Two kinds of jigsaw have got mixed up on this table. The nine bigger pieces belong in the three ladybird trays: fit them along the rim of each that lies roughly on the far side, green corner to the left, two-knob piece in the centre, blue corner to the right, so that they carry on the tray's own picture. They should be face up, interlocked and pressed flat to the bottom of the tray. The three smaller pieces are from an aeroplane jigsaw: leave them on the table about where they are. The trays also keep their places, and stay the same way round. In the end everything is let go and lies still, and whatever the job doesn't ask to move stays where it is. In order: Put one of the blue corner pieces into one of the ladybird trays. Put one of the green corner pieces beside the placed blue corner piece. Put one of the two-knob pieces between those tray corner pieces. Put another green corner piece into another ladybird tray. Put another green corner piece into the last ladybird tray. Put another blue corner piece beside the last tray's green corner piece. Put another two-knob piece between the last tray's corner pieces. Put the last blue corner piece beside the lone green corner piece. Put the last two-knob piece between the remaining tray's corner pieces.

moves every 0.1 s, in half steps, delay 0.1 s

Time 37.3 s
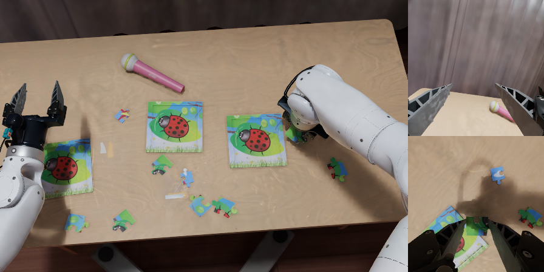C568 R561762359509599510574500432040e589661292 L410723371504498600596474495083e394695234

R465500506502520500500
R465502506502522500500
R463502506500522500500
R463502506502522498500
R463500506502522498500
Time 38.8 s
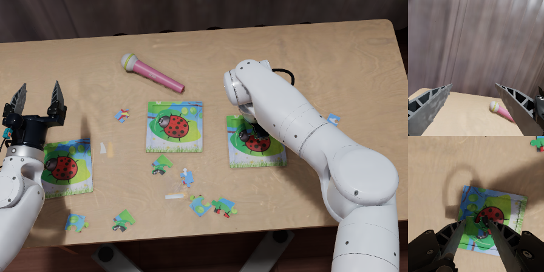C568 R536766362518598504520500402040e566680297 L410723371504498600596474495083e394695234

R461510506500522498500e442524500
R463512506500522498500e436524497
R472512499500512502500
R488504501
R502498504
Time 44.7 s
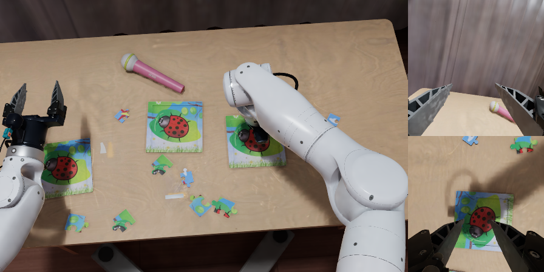C568 R541762357521598503513501401049e574680294 L410723371504498600596474495083e394695234

R606506445498490496500
R606504445498492496500
R604508445500492496500
R605514443500490498500
R605522441498490498500
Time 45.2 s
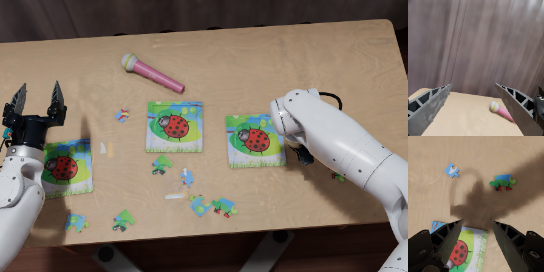C568 R567763344522597507524502403049e598677281 L410723371504498600596474495083e394695234

R605528441498492496500
R584526451498494496500
R560520462
R530510479
R513504489
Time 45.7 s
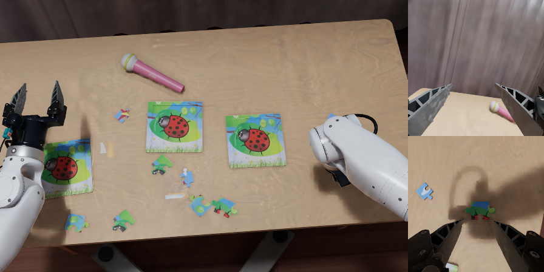C568 R583767335523597508529501404049e609675270 L410723371504498600596474495083e394695234

R502502496
R500502496
R500502496
R500502496
R502502496
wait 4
R498508500500498500500
R498516500
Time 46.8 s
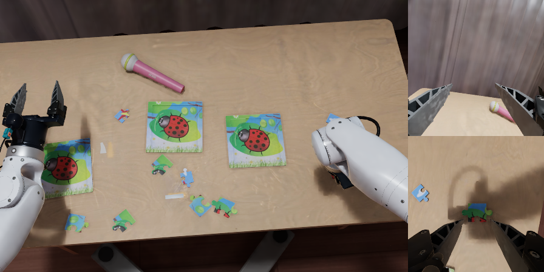C568 R584768334524597508529501404049e609675269 L410723371504498600596474495083e394695234

R498518500
R500512502
R500510502
R500512502
R498510500
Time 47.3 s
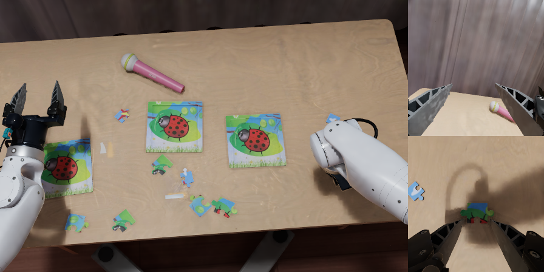C568 R584771334524597508529501404049e609676269 L410723371504498600596474495083e394695234

R498508500
R500504502
R500504502
hold
hold
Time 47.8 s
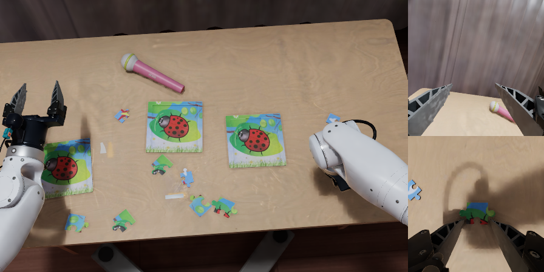C568 R584772334524597508529500404049e608677270 L410723371504498600596474495083e394695234

R500502500500498500487
R500502500500498500487
R500502500500500500491
hold
hold
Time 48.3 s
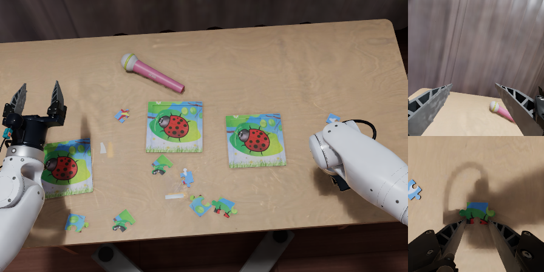C568 R584772334524597508530500405040e609676270 L410723371504498600596474495083e394695234

hold
R500502500500500500506
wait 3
R498482500
R498460502498498500500
R482450516500484502500
R467454529500472504500
R444466536497458506500
R425476546497446506500
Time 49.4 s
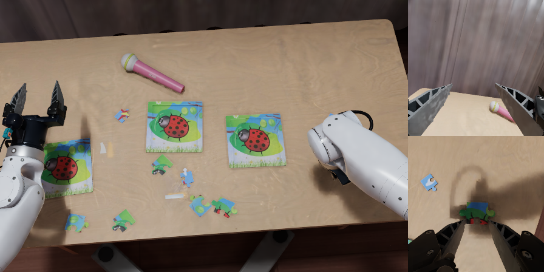C568 R579765336521597508544498410040e608675271 L410723371504498600596474495083e394695234

R418486550495440506500
R418492550493440505500
R418494552493442505500
R418494552494442503500
R416500549492440501500
